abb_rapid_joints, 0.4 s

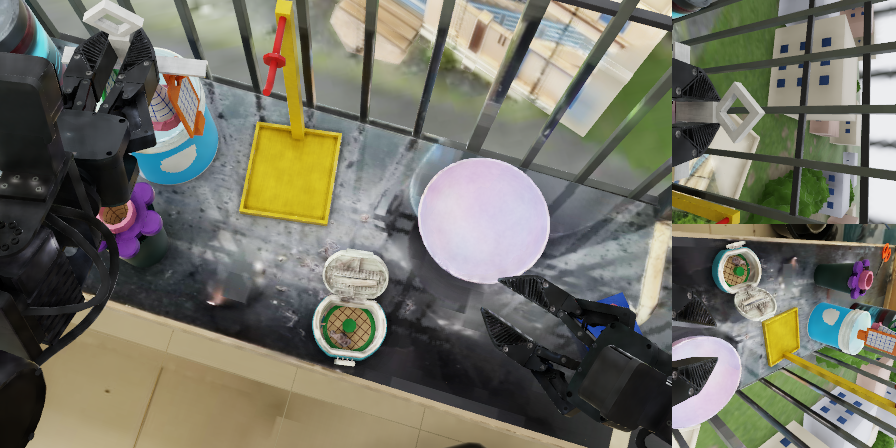R joints 59 -39 -5 -157 5 31 13, 273 -157 168, 69 42 -58, 67 -67 31, 28. L joints -13 20 -3 -138 39 71 14, 544 141 307, 88 -29 -38, -32 -95 -1, 18. Camera 174 34 891, 28 -6 -96, -21 -98 0
T_ROB_R: MoveAbsJ [59.0,-38.6,-5.5,-157.3,5.0,30.8,13.5], vmax, fine, tool0;
T_ROB_R: g_MoveTo 28.2;
T_ROB_L: MoveAbsJ [-13.0,19.9,-3.0,-138.1,39.4,71.0,14.4], vmax, fine, tool0;
T_ROB_L: g_MoveTo 18.1;

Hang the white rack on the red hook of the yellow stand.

T_ROB_R: MoveAbsJ [44.5,-48.8,4.3,-159.9,8.4,46.1,19.1], vmax, fine, tool0;
T_ROB_R: g_MoveTo 27.8;
T_ROB_L: MoveAbsJ [-2.7,22.4,-4.3,-146.0,39.0,67.5,13.8], vmax, fine, tool0;
T_ROB_L: g_MoveTo 0.0;
